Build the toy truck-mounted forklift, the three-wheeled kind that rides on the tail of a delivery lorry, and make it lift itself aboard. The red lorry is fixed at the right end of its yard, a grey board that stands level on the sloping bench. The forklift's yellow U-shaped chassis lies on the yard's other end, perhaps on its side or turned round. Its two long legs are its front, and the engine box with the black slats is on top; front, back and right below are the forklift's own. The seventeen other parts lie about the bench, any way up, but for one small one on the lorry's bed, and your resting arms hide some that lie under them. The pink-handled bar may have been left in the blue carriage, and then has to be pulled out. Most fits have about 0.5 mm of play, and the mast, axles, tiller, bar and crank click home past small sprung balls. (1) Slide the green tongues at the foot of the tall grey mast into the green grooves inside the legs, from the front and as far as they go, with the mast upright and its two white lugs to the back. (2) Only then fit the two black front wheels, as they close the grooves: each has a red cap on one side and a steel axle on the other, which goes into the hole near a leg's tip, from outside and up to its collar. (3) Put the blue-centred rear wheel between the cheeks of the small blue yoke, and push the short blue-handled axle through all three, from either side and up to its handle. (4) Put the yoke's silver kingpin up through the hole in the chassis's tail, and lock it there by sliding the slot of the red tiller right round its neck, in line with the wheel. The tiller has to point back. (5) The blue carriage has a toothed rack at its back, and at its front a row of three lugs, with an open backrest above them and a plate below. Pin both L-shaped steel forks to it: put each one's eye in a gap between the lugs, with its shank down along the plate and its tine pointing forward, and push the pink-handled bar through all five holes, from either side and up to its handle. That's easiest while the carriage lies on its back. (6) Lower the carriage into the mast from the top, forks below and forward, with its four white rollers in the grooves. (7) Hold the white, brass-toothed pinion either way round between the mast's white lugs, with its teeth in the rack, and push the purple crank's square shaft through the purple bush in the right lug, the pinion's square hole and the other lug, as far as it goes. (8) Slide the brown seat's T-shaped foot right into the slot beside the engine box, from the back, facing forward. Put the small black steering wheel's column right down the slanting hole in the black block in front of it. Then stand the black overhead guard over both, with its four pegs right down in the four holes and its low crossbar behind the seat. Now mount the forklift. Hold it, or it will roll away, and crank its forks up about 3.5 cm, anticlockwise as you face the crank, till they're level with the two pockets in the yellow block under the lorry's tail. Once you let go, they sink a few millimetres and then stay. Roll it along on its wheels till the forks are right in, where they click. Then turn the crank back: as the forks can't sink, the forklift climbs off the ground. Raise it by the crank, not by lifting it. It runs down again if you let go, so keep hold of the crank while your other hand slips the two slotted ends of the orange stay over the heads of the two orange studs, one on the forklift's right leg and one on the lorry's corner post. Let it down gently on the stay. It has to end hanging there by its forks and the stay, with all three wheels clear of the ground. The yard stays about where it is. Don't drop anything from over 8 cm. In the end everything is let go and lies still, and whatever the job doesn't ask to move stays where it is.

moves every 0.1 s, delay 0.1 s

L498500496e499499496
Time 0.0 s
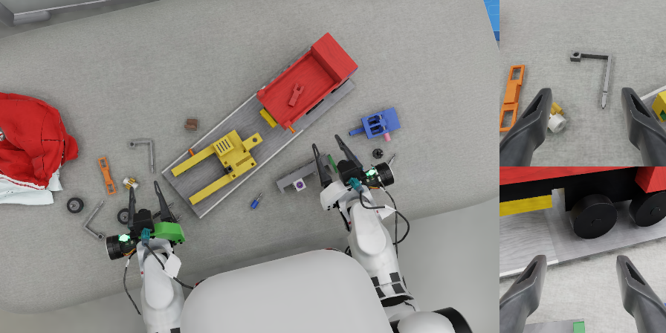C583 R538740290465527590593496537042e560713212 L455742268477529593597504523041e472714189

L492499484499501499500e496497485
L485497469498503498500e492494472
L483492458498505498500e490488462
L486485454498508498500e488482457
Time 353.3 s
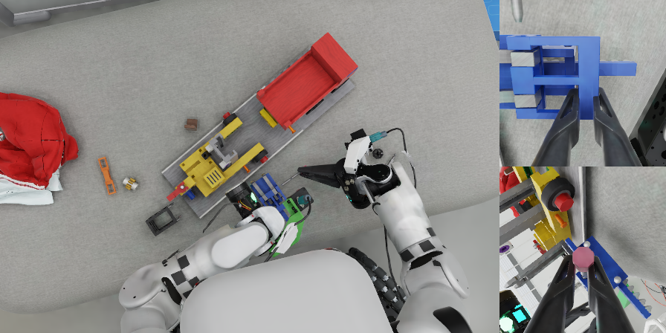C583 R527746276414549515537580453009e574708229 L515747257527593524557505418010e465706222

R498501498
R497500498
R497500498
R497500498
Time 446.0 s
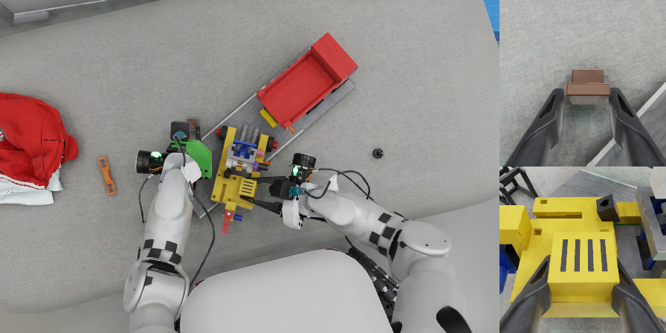C583 R500745268407532520523507597030e568706239 L475750297507563578600499492028e467704226

hold
L500500500500500500473
L500500500499500501473
L500500500499500501482
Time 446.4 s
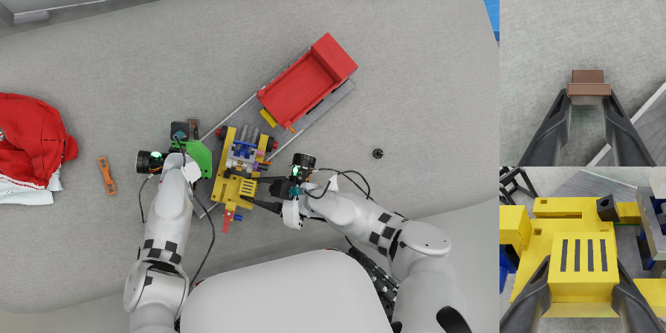C583 R500745268407532520523507597030e568706239 L475750297507563578600499492019e467704226

L500500500500500500482
L500500500500500500482
hold
hold
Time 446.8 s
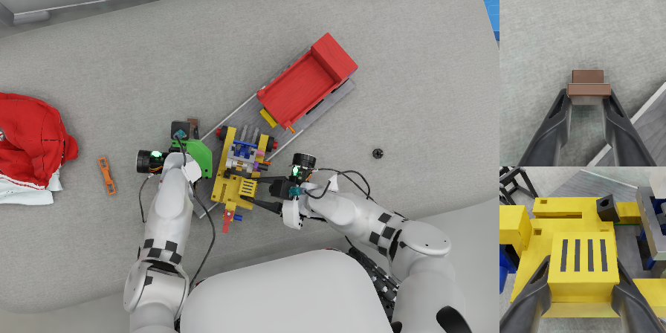C583 R500745268407532520523507597030e568706239 L475750297507563577600499492019e467704226

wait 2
L500497500
L500494500
L498491499
L498488499
L498490499
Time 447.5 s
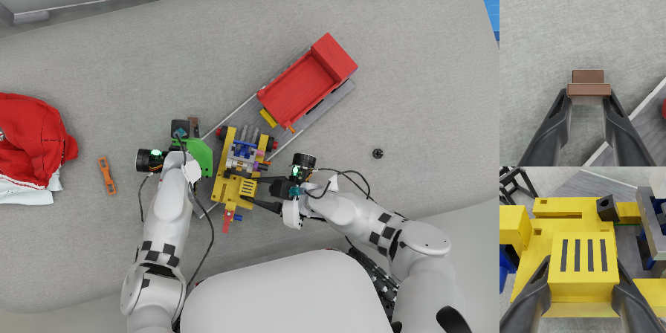C583 R500745268407532520523507597030e568706239 L475747297507563577600499491019e466705225

L498492499
L499496499
hold
hold
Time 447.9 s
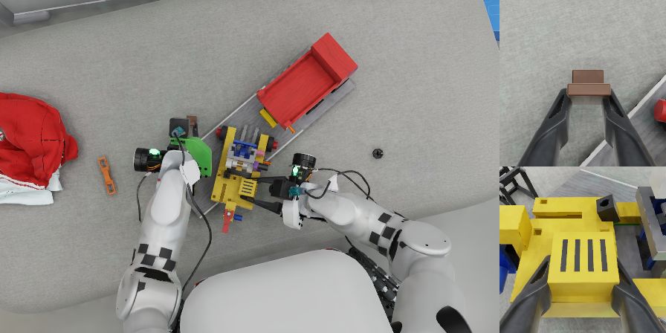C583 R500745268407532520523507597030e568706239 L475744297507563577600499492019e464705223

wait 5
L499499499e498501498
L498496495e495503493
L498492490e492505488
L498489486e489506484
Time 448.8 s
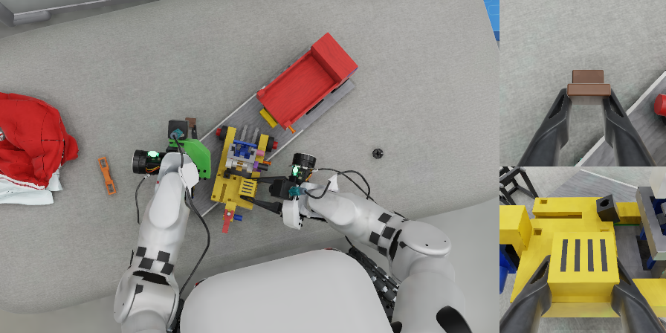C583 R500745268407532520523507597030e568706239 L475742295507563577600499492019e463706221

L498488485e489505483
L500491486e491504486
L500494490e494502490
L500498495e498501496
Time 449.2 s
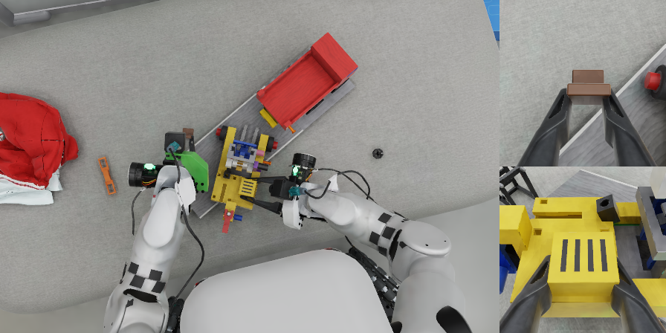C583 R500745268407532520523507597030e568706239 L474738290507563577600499492019e459708215

hold
hold
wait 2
L500502496500498500490e502503496
L499509484500492500490e508508483
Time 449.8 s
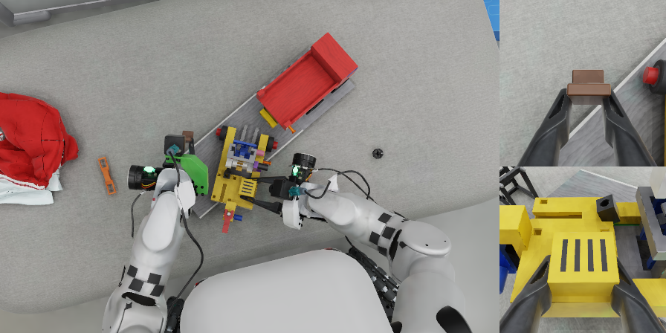C583 R500745268407532520523507597030e568706239 L474738289506563577600499492019e459709213

L497516470499486499490e514513470
L493517461498482500490e517512462
L489513462498482501490e516508464
L492509473498487500490e511504475
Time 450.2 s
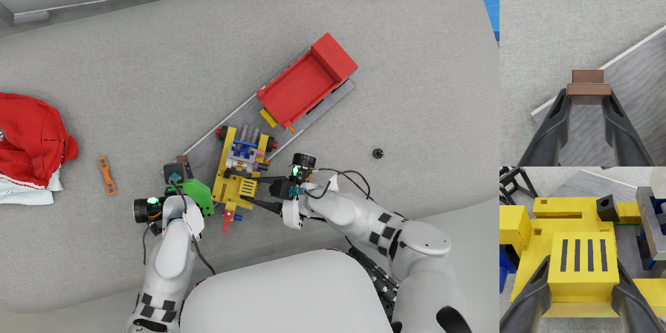C583 R500745268407532520523507597030e568706239 L471743276489563576599501514019e463713203

L497504488499494500490e505501490
L500501498
hold
hold
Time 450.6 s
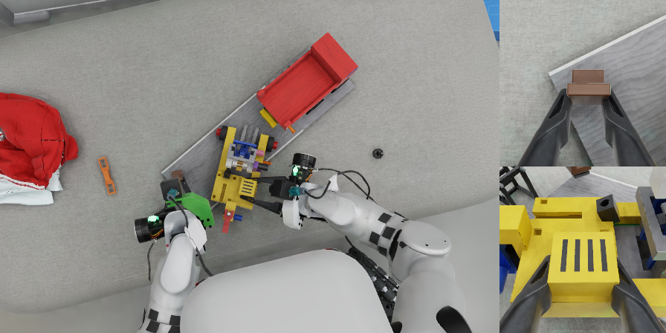C583 R500745268407532520523507597030e568706239 L469745272482564574598501522019e466713197

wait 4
L500501500
L500502500500500499490
L500503500
L500503500
L500502500499500499490
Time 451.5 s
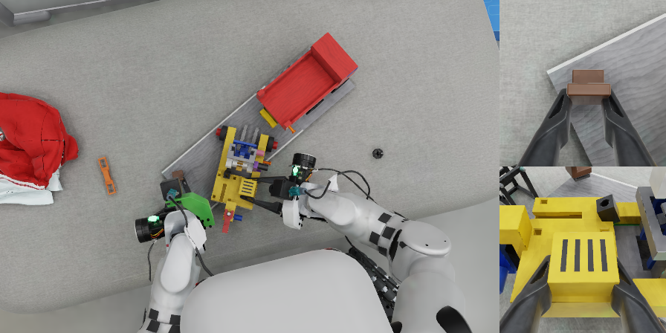C583 R500745268407532520523507597030e568706239 L469745271483565574598501522019e466714197

L500502500
L500503500
L500502500
L500502500
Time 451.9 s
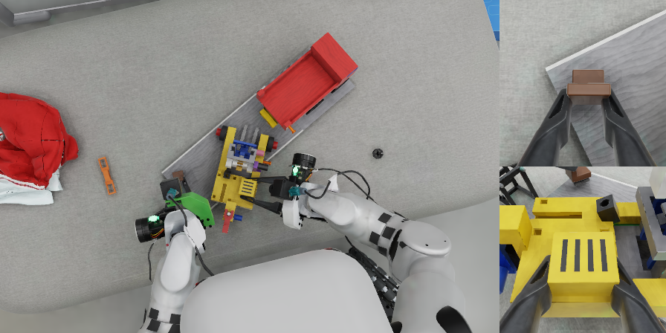C583 R500745268407532520523507597030e568706239 L470746271483565574598500522019e466714198

hold
L500502501
hold
L500501500
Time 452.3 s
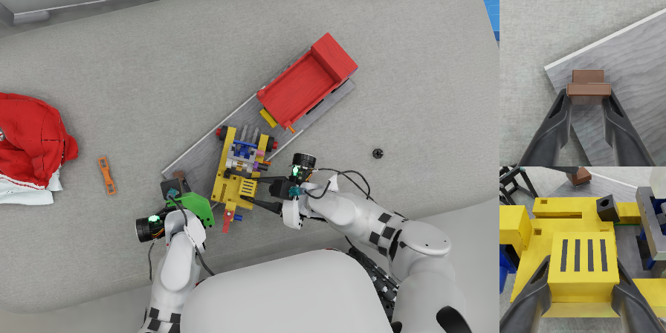C583 R500745268407532520523507597030e568706239 L469747271483565574598500522019e466714198

hold
L500502500
hold
hold
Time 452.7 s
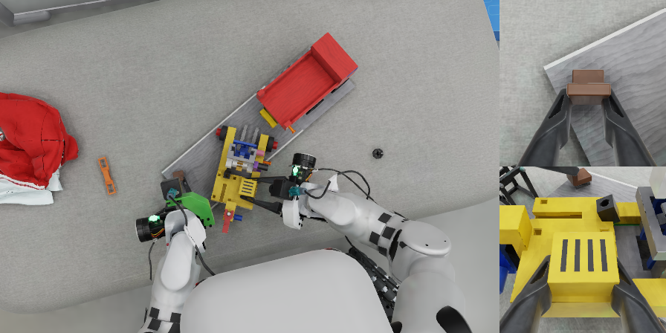C583 R500745268407532520523507597030e568706239 L469748271483565574598500522019e466714198

hold
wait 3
L500501500
hold
hold
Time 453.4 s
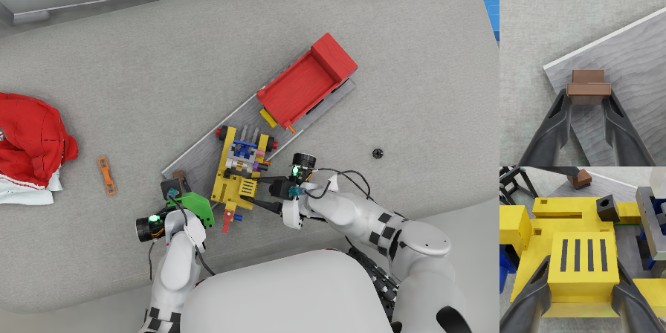C583 R500745268407532520523507597030e568706239 L469748272483565574598500522019e467714198

L500501500
L500502500
L500502499
L500500500
hold
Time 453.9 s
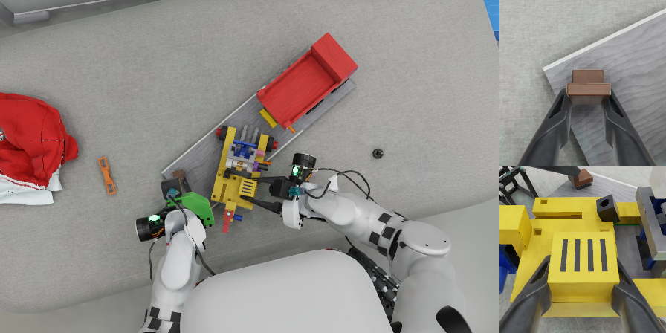C583 R500745268407532520523507597030e568706239 L469748272483565574598500522019e467714198

hold
hold
hold
L500500500500500500514
L500500500500500500512
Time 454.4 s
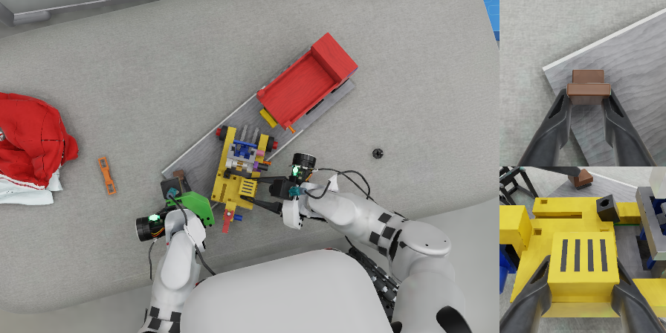C583 R500745268407532520523507597030e568706239 L470748272483565574598500522020e467714198

L500500500500500500509
hold
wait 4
L500496499
L500492499
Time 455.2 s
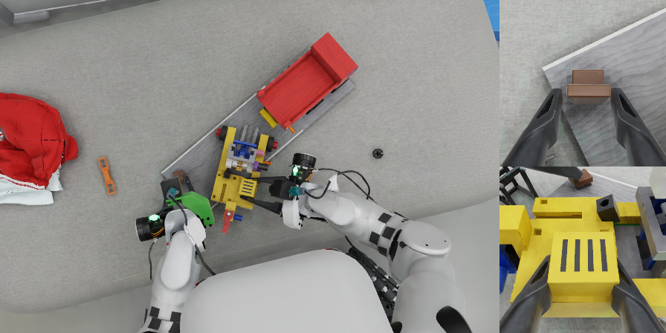C583 R500745268407532520523507597030e568706239 L470747272484565574598500522030e466714198

L500485497
L500479497
L500488498
L500498499e504501497
